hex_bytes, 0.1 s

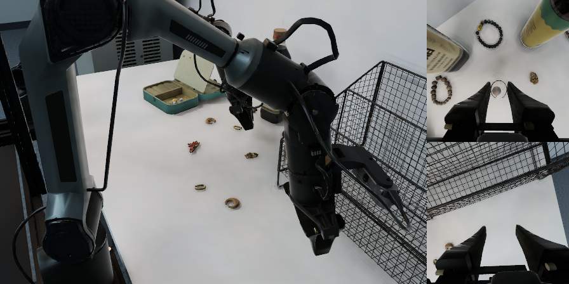R 150 417 417, 18 98 2, 13 0 -99, 59. L 86 461 834, 33 94 -4, -13 0 -99, 31. Camera 507, 0 53 85, 100 0 0

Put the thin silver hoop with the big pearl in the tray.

80080080080080080067477479A7AC8177FE7D1BA5
